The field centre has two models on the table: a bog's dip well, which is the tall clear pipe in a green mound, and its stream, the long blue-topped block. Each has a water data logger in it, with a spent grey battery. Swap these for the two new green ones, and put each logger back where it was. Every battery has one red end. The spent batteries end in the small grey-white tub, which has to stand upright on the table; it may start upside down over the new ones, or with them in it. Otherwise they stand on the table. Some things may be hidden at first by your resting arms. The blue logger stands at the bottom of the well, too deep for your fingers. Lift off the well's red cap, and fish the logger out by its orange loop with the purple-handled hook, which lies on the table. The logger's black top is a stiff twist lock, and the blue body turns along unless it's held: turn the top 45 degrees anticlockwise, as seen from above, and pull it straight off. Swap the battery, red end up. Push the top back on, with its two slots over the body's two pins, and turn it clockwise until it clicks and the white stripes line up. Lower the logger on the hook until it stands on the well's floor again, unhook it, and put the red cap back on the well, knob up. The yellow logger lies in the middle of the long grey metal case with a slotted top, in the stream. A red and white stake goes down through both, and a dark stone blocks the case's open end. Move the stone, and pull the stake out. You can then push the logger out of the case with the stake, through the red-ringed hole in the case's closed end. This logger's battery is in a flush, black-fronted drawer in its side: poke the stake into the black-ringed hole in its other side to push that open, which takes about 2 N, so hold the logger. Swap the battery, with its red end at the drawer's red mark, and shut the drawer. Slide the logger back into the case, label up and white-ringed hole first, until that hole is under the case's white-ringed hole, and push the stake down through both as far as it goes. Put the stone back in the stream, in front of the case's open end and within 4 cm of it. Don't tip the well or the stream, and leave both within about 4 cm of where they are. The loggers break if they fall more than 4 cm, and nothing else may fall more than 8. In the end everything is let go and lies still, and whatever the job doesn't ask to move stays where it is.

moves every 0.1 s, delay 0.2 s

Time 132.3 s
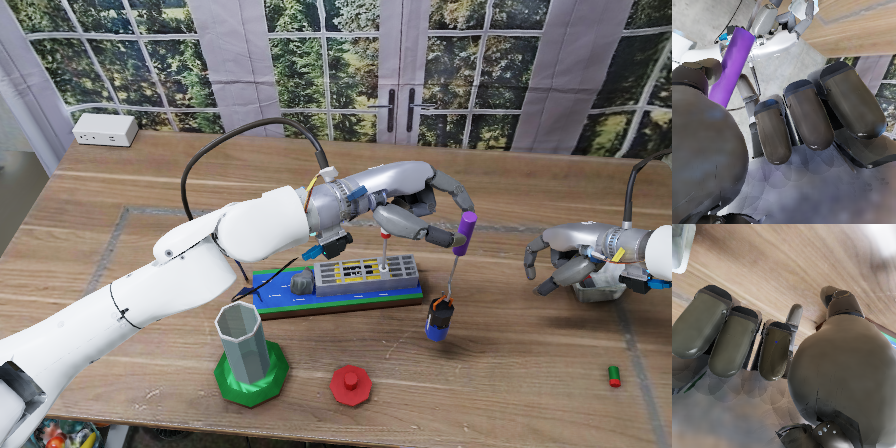C549 R583686375475595483494481402024e608631264 L541631359575555464542502591016e405637302

L542525503499508500490
L540523503500508501490
L527521502500505501490
L516519501
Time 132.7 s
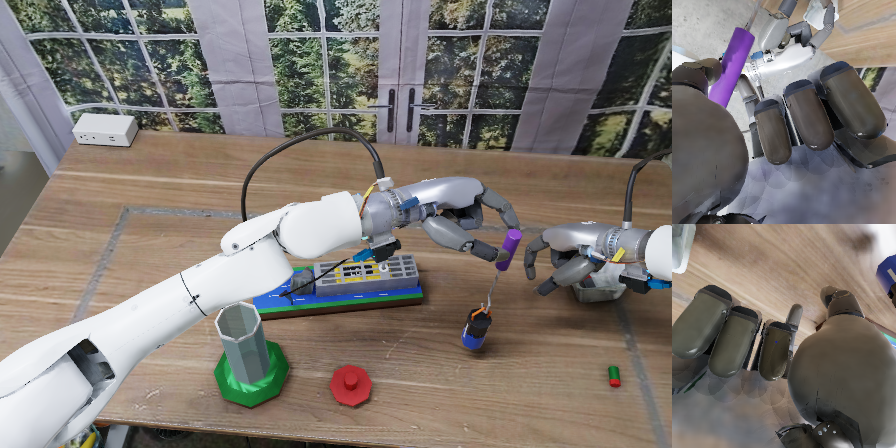C549 R583686375475595483494481402024e608631264 L556640360572555457551502586016e419638308

L507520500
L504520498
L502517497
L502513497
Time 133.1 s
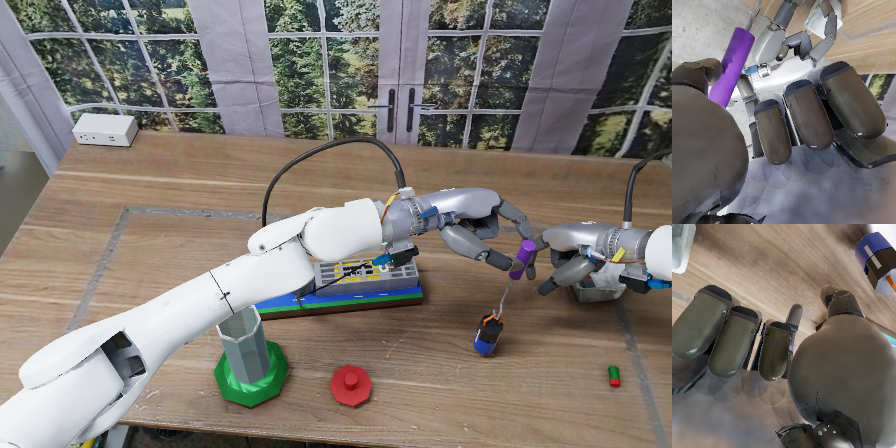C549 R583686375475595483494481402025e608631264 L563648361569556454554502584016e428638310

L502510498
L502510498
L502511496
L503510494
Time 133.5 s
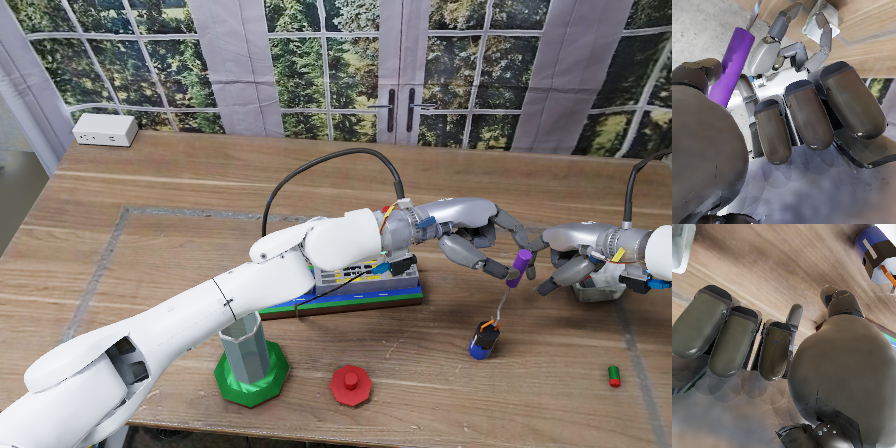C549 R583686375475595483494481402025e608631264 L563653361569555454554502584016e429639309

L504506488
L504504484
L503500485
L502498489
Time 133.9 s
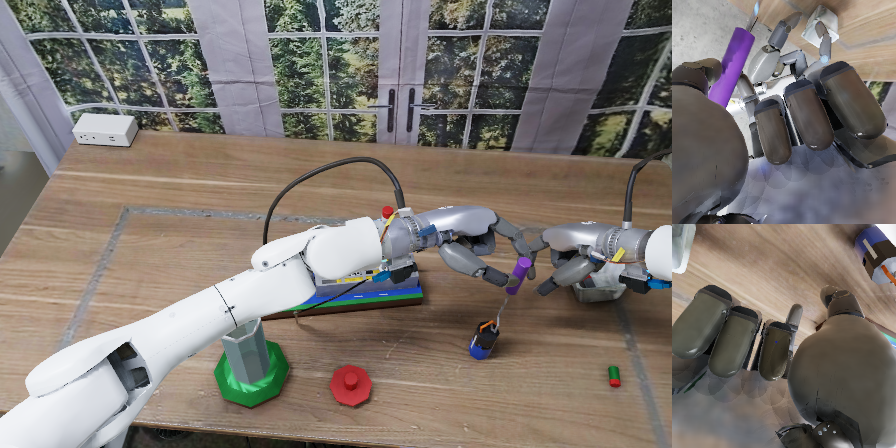C549 R583686375475595483494481402025e608631264 L563655360569556454554502584016e429640308

L501488493
L501478496
L501472497
L501470498
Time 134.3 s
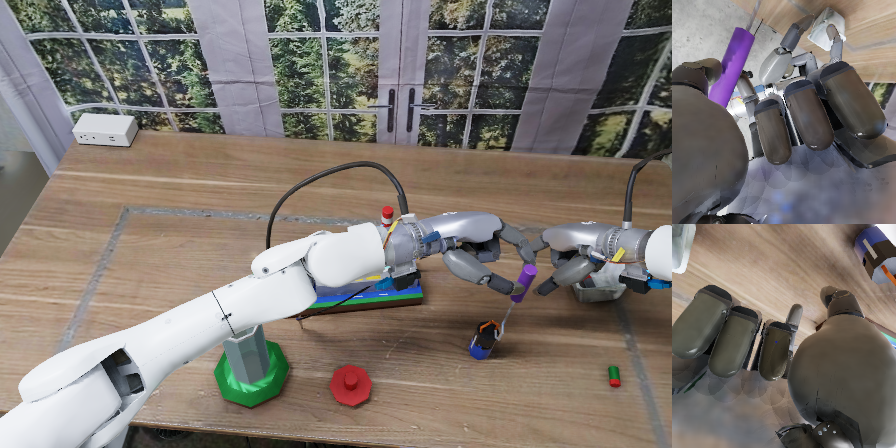C549 R583686375475595483494481402025e608631264 L564653356569555453554503584016e427641307

L501482498
L501493499
hold
L500502499
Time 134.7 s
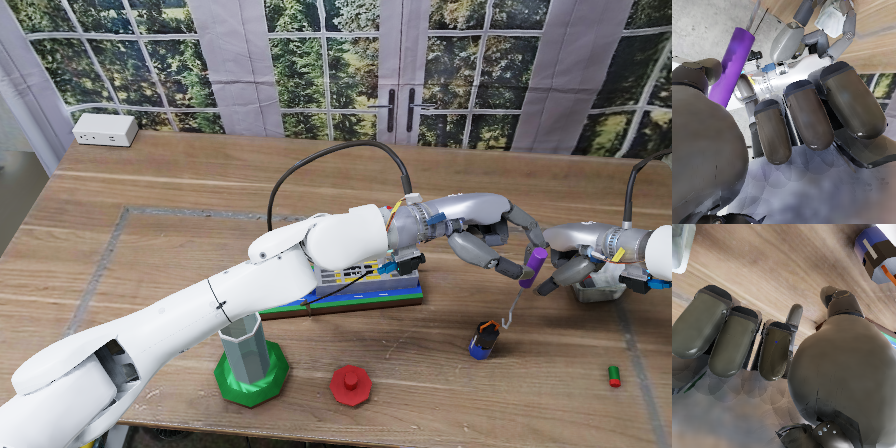C549 R583686375475595483494481402025e608631264 L564644355569555454554502584016e426639309

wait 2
R499500490502505502506 L491506494507502507490
R498500480504510504506 L481511489513504515490
R498504465506515506512 L480524487519506520490
R496506457509519507510 L483536487522507523490
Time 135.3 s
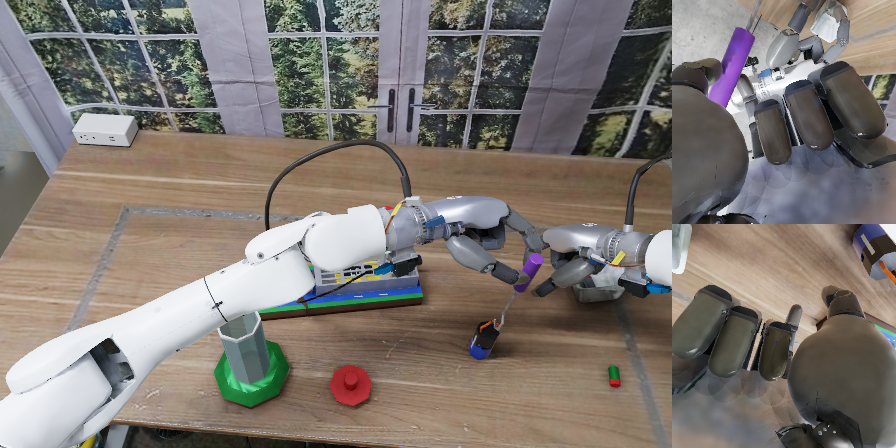C549 R582685374472595486490483402028e608632258 L562646354564563456556501583016e424637309

R490516456509522508515 L485547485522507525490
R485523461509523509511 L485547485522507524490
R480529473509522509513 L485548485522507524490
R476533483509520508510 L484550485522507524490
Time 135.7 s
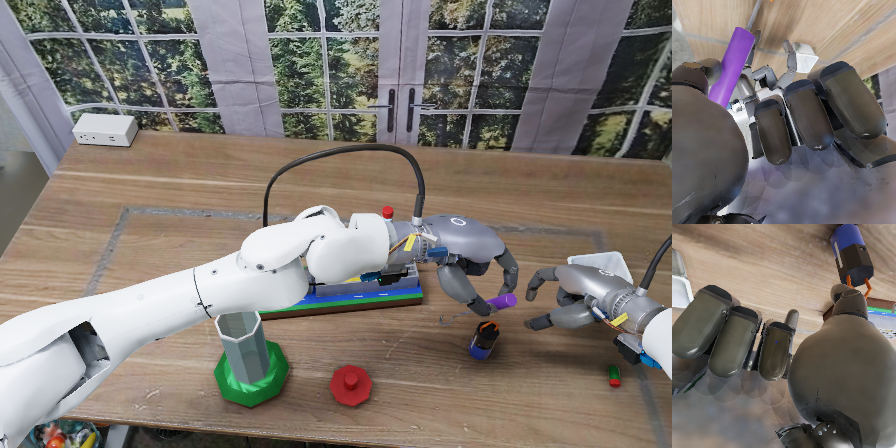C549 R579689361462592508464494407045e604638231 L554662350536590476563495577016e419631313

R477529489506514507509 L484551484521507524490
R479524491504510506506 L484552482521507524490
R490512497502506503500 L483553483521507525490
R494506497 L482555483521508525490
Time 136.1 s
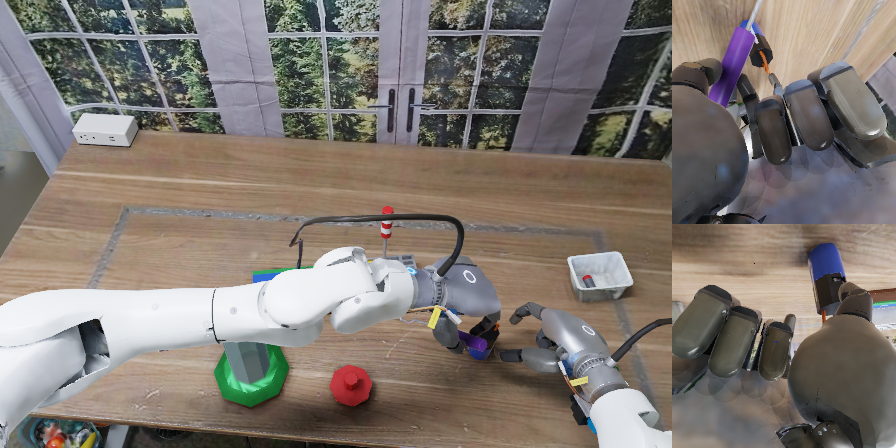C549 R571700355458586529443500418058e591648215 L547682346502600506571494570016e421627315

L484552485520507523490
L483551487518506521490
L490542490510504513490
L495535494504502506490
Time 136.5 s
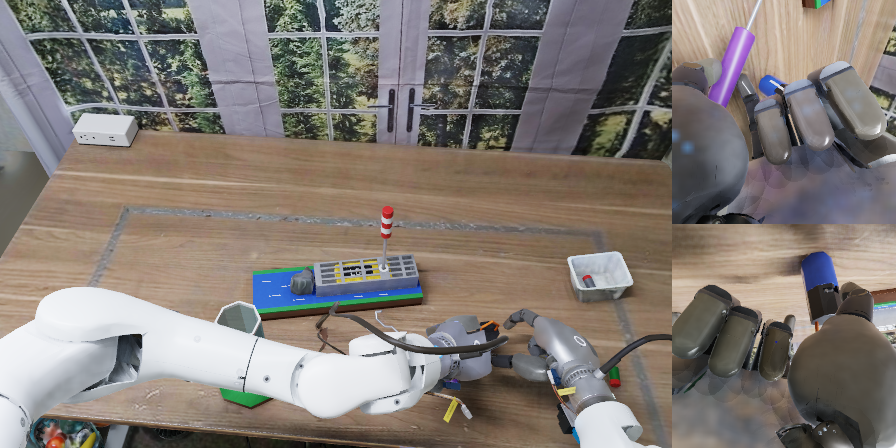C549 R569702354458585531440499420060e587650214 L540702342473589537578497562016e430628316

L498524499
L499518499
L501509499500500500514
L501503500500500500510
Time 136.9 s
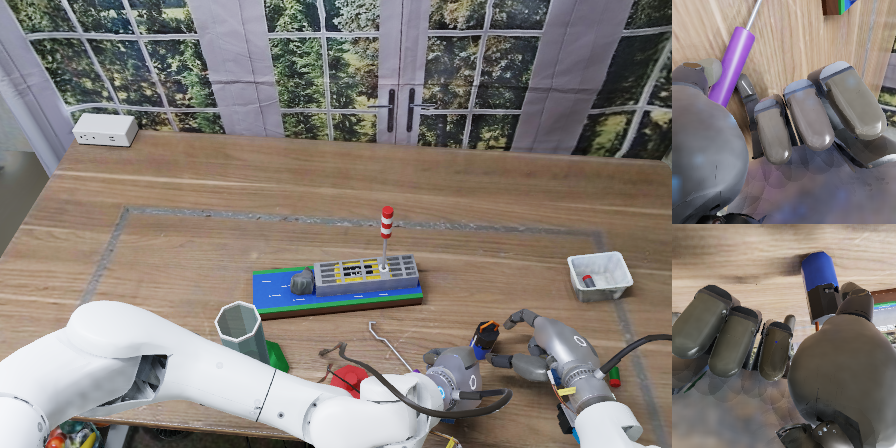C549 R569702354458585531440499420060e587650214 L537714340467583544580500560016e435631315

L501501499500500500508
hold
hold
hold
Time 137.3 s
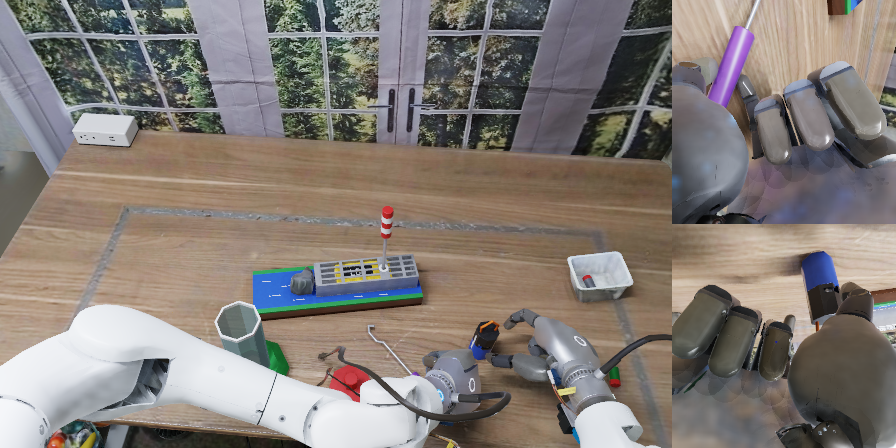C549 R569702354458585531440500420060e587650214 L537715340467583544580500561021e435632314

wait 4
R496508505500501500500 L503490497
R492517509500502500500 L505479494
R486524510 L510467497497500496500
R485525510500501501500 L511462503494498492500
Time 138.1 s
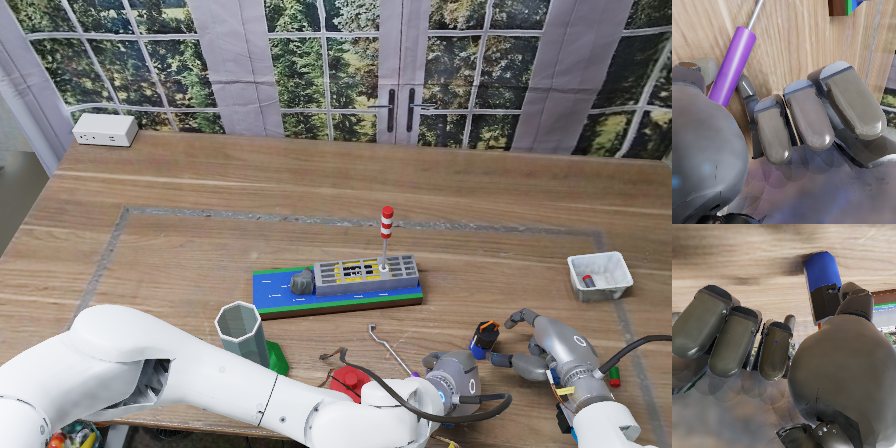C549 R569704356459585532439500421060e587651215 L537714339466583543579501561021e435632314

R486523510 L507463520488495486508
R486520509 L506466530483493481508
R491511506500500501460 L502466540482491479509
R495503502500500501460 L502466539482491479506
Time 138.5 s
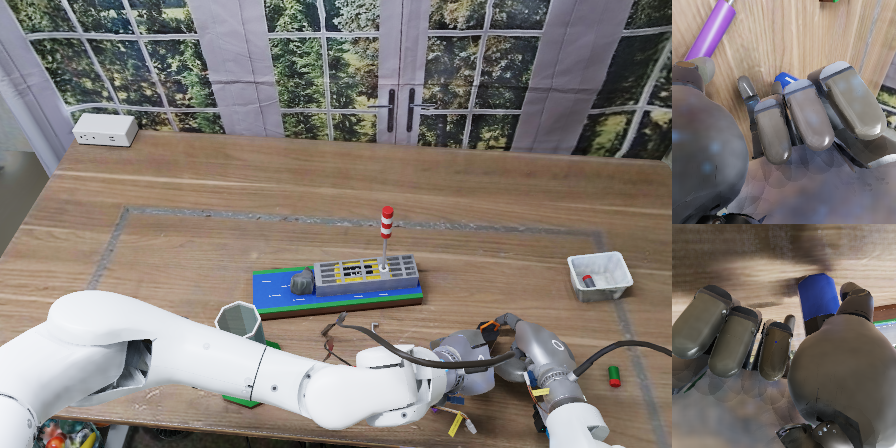C549 R565713359459585533437500422060e584655219 L541702340476593529577500563026e430628316

R498500501500499500464 L506472538482491479508
R499500501500499500470 L511477537482491479506
R499500501500500500470 L519487533481492479508
R499500501500500500470 L525494532481492479506
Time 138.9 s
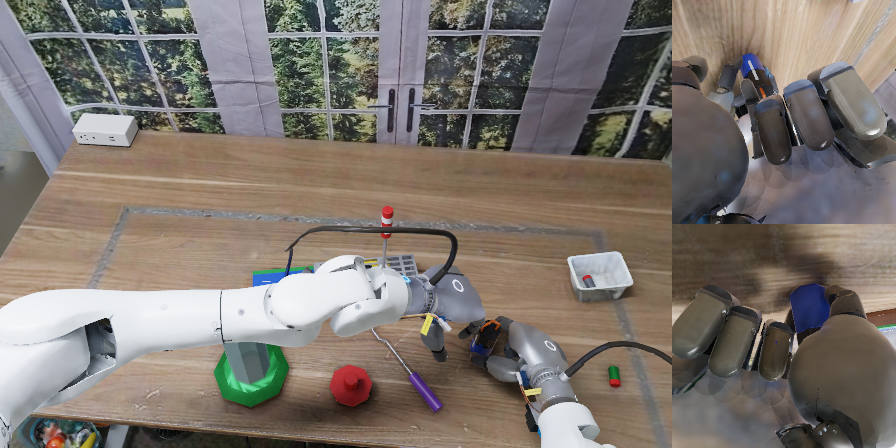C549 R564715360458585533437500422033e583656220 L545690353503600500569498572036e422627315

L524498524484493483506
L519500519488494487505
L511500510494497493500
L504500505498499498500
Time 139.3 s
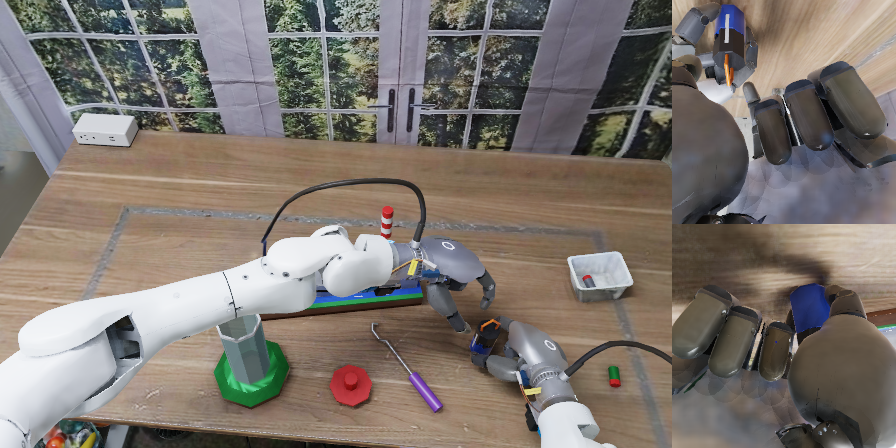C549 R564715360458585533437500422033e583656220 L554688363530593477561500579045e428631314

L501498501
L501497501
L500497501
L500498501
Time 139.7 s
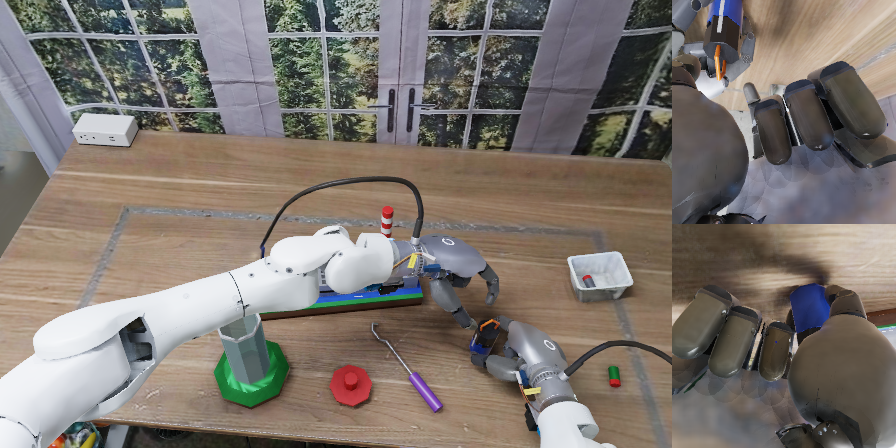C549 R563715360458585533437500422033e583656220 L556688364533591475560500580046e431632314

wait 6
L505509499
L509518499500498500500
L512526494
L512529491
